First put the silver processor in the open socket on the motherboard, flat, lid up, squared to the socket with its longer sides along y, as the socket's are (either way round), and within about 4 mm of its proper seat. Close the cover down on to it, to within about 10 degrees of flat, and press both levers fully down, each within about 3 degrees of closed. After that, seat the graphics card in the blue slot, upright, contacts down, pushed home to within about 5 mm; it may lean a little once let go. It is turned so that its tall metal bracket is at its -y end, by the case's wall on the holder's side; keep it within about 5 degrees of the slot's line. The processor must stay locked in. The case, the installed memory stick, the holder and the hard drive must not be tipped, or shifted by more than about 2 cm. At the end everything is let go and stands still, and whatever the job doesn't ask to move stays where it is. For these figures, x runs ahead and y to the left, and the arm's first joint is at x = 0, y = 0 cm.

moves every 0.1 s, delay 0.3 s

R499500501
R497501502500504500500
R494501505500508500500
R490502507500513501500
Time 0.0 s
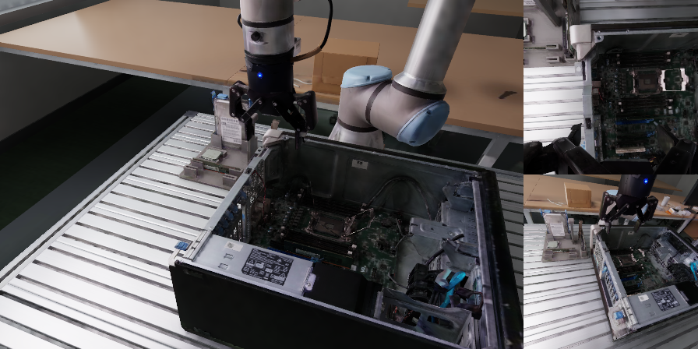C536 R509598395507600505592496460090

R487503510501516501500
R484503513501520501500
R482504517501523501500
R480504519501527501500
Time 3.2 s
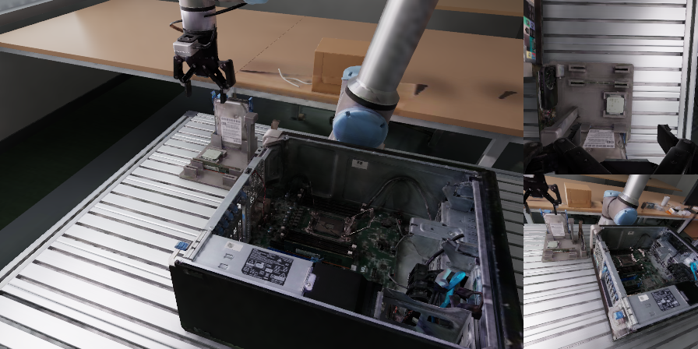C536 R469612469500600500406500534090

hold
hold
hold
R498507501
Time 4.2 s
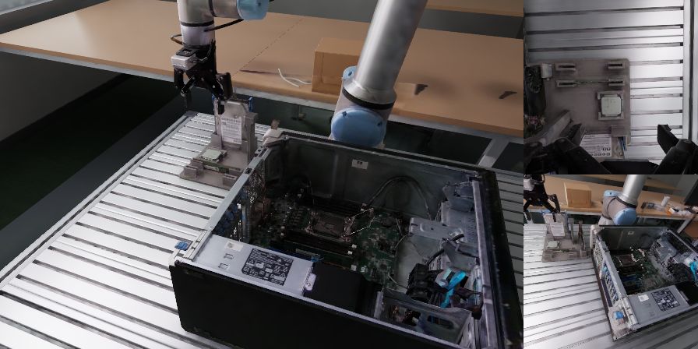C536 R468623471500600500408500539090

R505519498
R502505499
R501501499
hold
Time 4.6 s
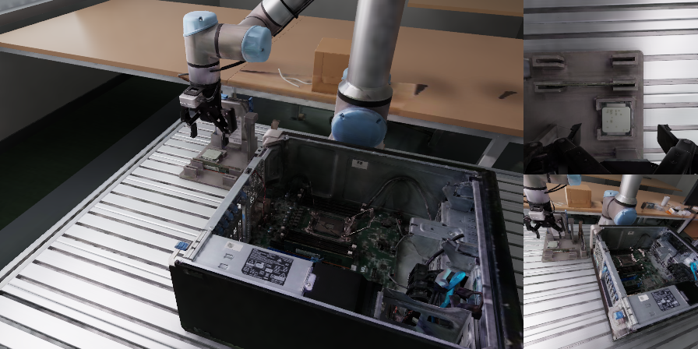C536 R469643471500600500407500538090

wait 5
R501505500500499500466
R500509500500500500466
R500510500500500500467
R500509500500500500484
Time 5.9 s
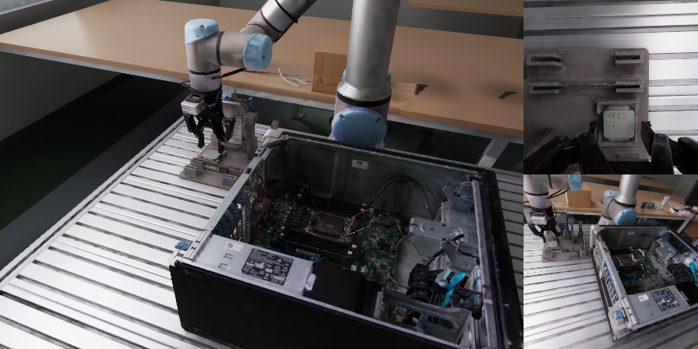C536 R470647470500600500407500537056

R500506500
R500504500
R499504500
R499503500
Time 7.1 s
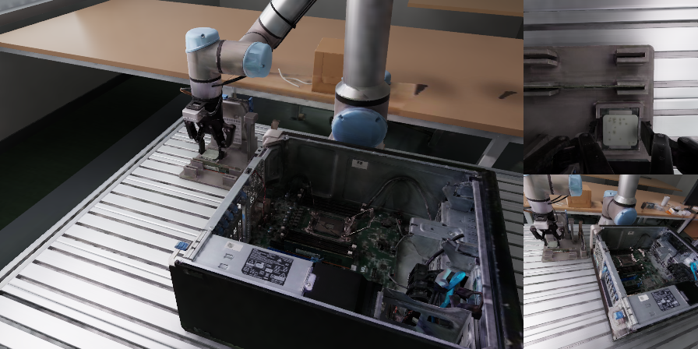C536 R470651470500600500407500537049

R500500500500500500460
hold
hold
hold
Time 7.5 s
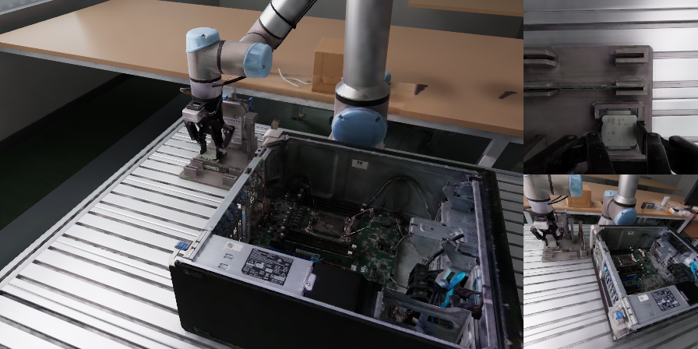C536 R470651470499600500407499537042

hold
R500497500
R500494500
R500489500
R500485501
R500489501
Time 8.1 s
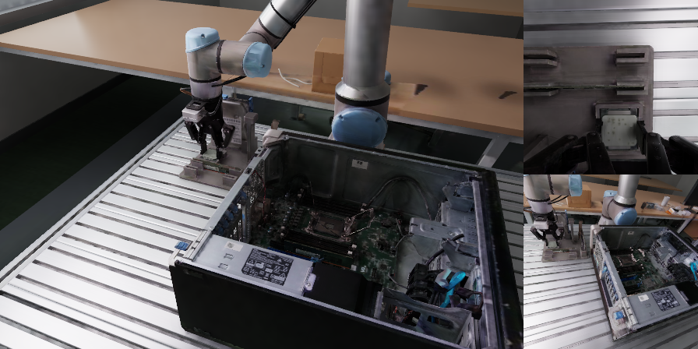C536 R470651470500600500407500537042

R499495501
hold
hold
hold
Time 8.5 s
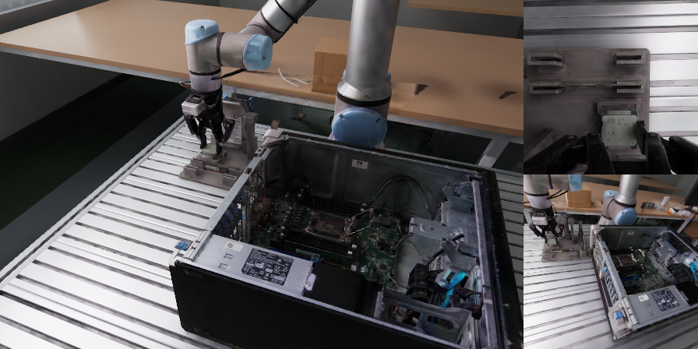C536 R470647470500600500407500537042

hold
R499494499
R499479496500497500490
R499458491500493500490
R502440486500488501490
R508428482500487501490
R516424480500486500490
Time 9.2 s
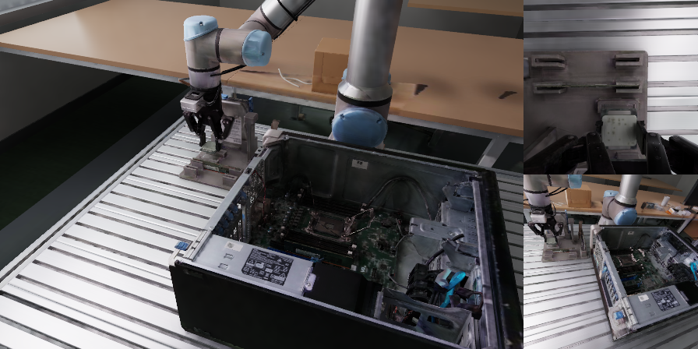C536 R470643470500600500406500535042

R521427480499488500490
R523441483500490500490
R517461489500493500490
R509483494500496500490
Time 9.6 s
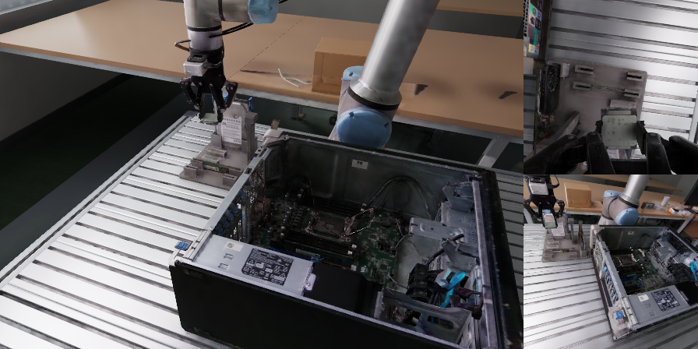C536 R473617464500600500402500520042

R502496499
hold
hold
hold
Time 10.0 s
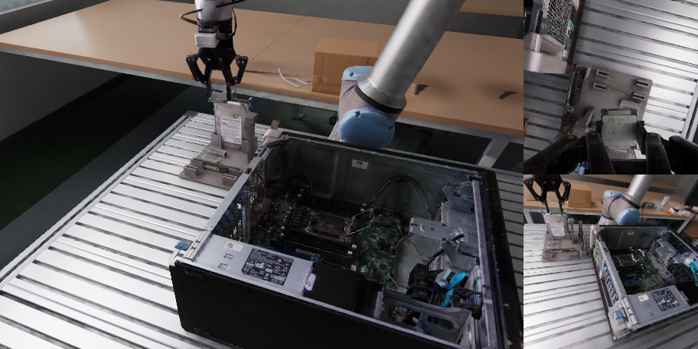C536 R479604460500600500401500512042

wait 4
R502500495500498500490
R506500481500491500490
R514499461500480500490
R523499443500470500490
R534500431500462500490
R544500425501457500490
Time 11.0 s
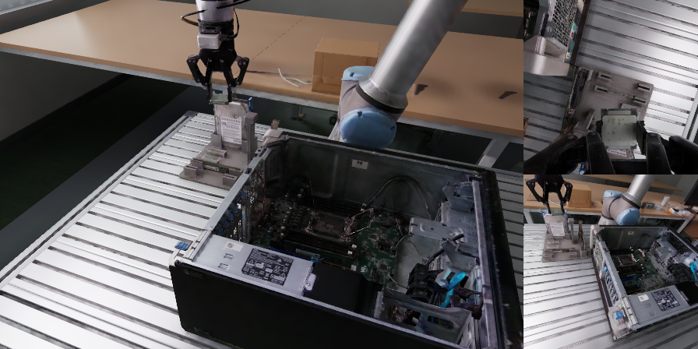C536 R480604456500600499400500505042

R554500425501453500490
R560500431501453500490
R564500439500454500490
R564500450500458500490
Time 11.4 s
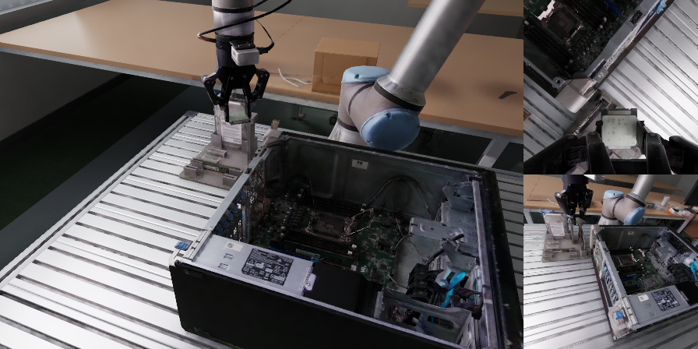C536 R493604431500600499409500458042

R558500461500464500490
R546500473500472500490
R530500484500482500490
R514500494500492500490
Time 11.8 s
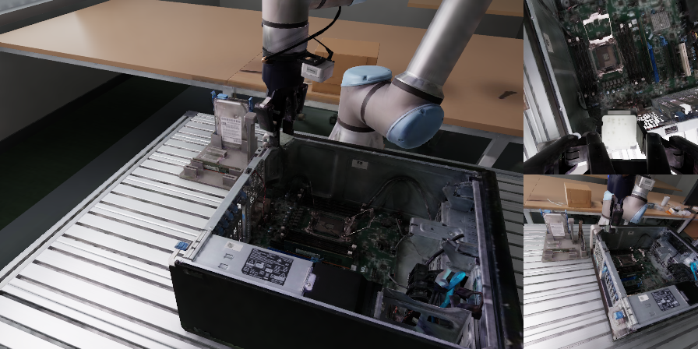C536 R516604410500600500446500416042

R504500499
hold
hold
hold
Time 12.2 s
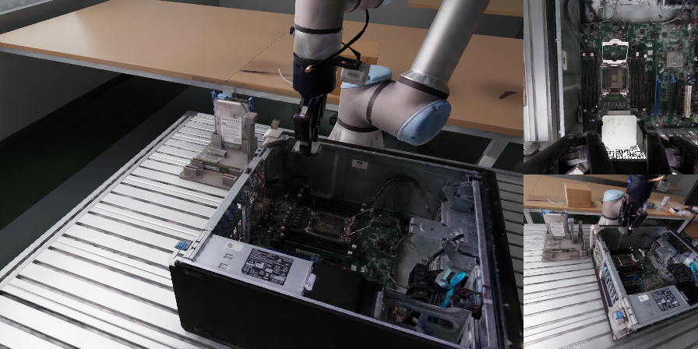C536 R526604404500600500465500406042

R502508497
R506530491
R515557485
R525576484
R533579489
R534568495
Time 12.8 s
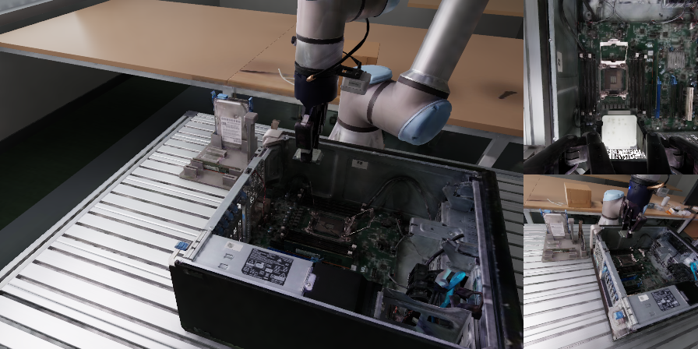C536 R527611402500600499465500406043

R526545500
R513520501
R503505501
hold
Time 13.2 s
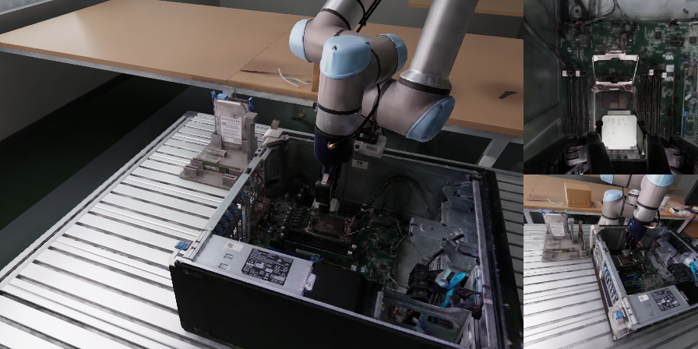C536 R538637399500600500465500406043

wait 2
R500505499
R500510499
R501513499
R501513500
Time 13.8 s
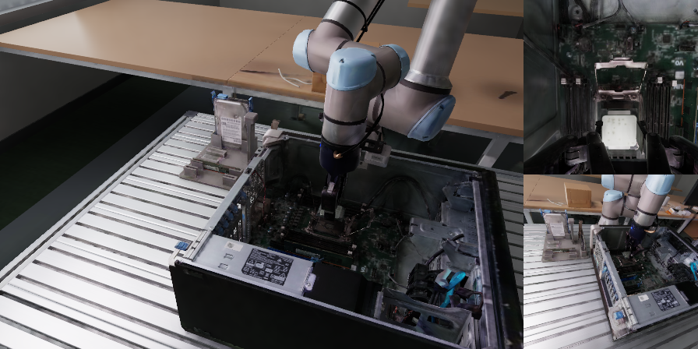C536 R540640399500600500465500406043

R501508500
R500507500
R500506500
R500507500
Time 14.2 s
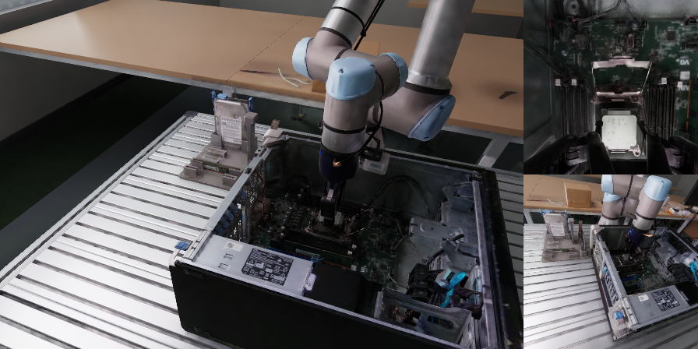C536 R540644399500600500465500406043

R500505500
R500503500
R500503500
hold
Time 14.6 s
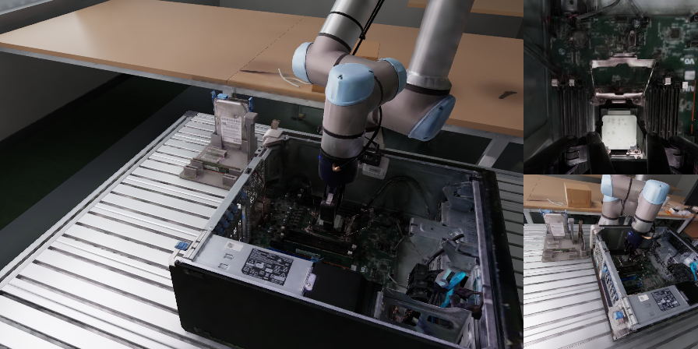C536 R540647399500600500465500406043

hold
R500500500500501500514
hold
hold
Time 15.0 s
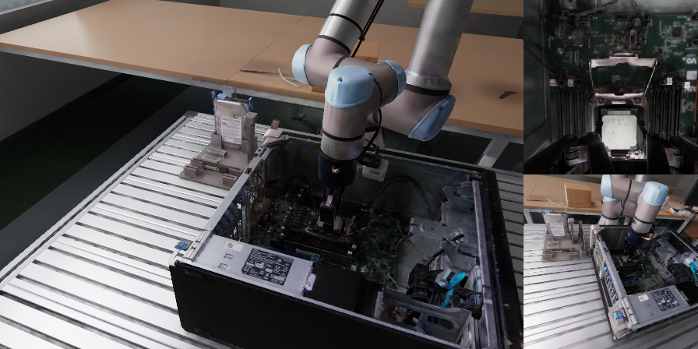C536 R540647399500600500465500406043

R500500500500500500496
R500500500500500500488
R500500500500500500488
hold
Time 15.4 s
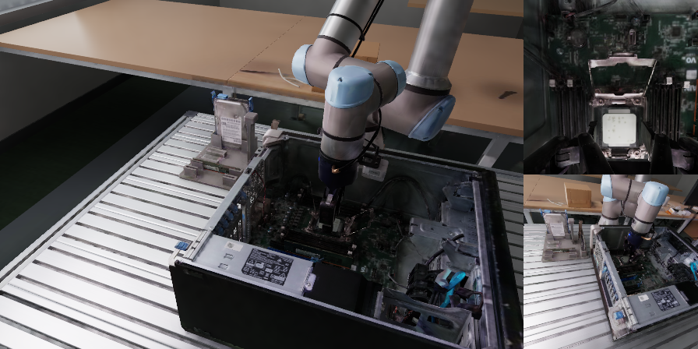C536 R540647399500600500464500407056

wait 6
R500499500500500500508
R500499500500500500508
R500499500500500500508
hold
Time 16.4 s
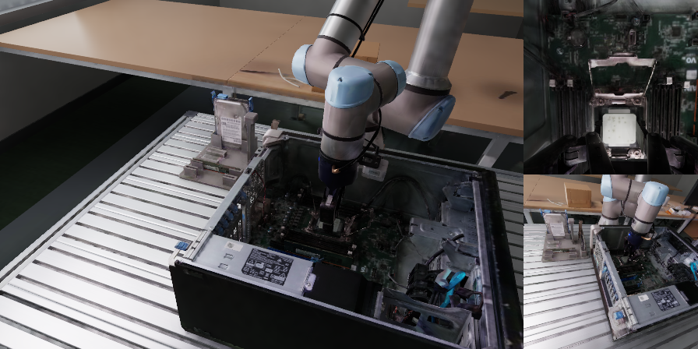C536 R540647399500600500464500407044

R500495499
R500490499
R500485499
R500484500
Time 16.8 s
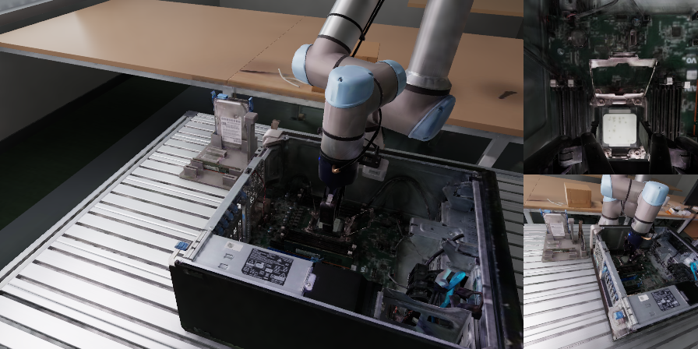C536 R540647399500600500464500407052

R500483500
R499484500
R499490499
R499496499
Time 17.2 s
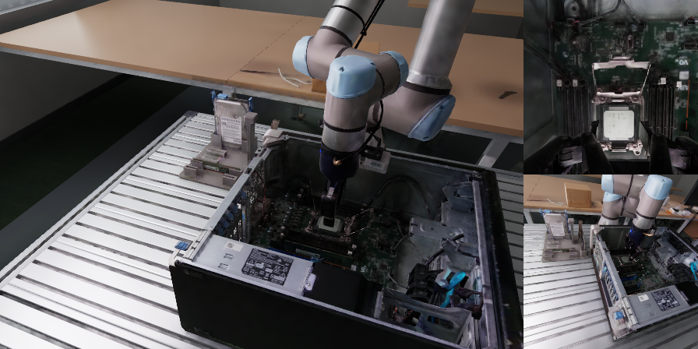C536 R540642399500600500464500407052

hold
hold
R504496498500500500481
R509493496500500500481
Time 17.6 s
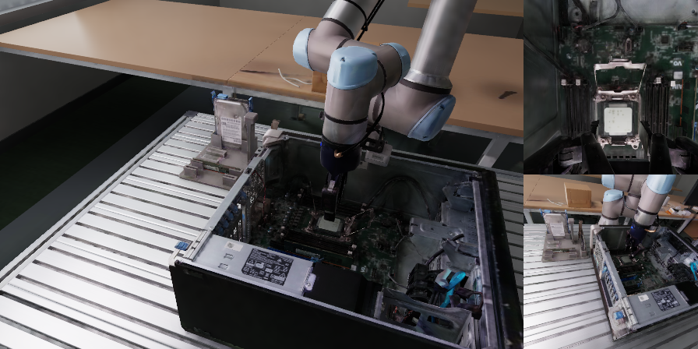C536 R540639399500600500464500407052

R513490495500499500482
R513490495
R511491496
R512493495500500500491
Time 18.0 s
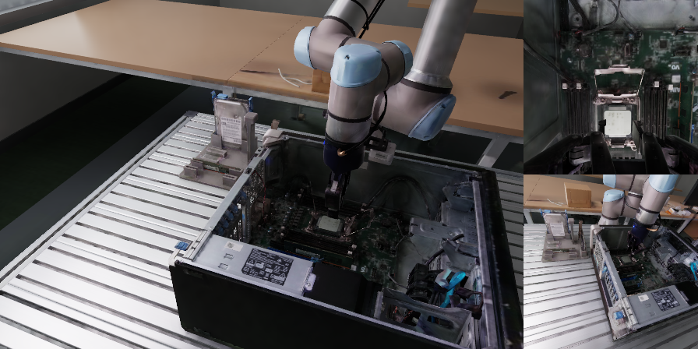C536 R542638398500600500464500407034

R513494495500500500491
R512494495500500500492
R512496495500500500488
R513497495500500500489
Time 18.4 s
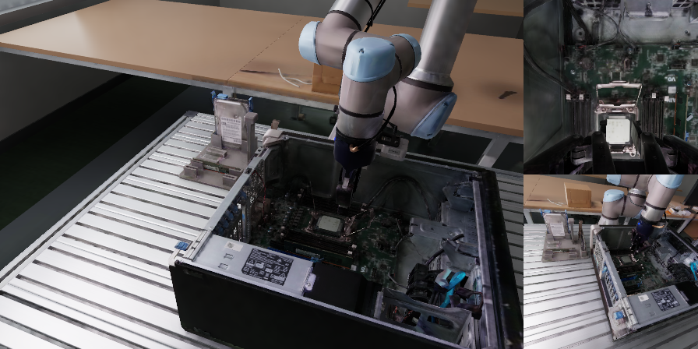C536 R547635396500600500465500406029

R516498494500500500489
R516498495
R513498495
R512499496500500500489
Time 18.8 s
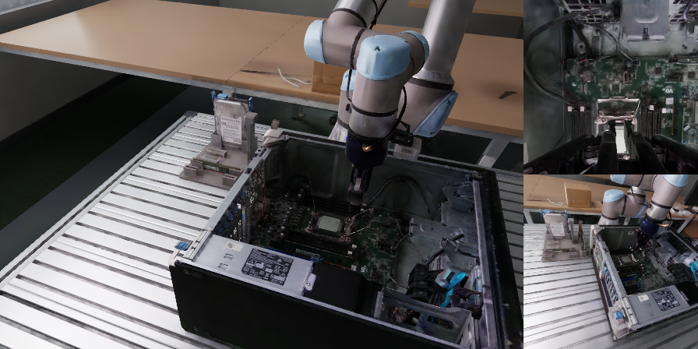C536 R551633395500600500465500406013

R513499495500500500489
R515499494500500500489
R515499493
R512499495
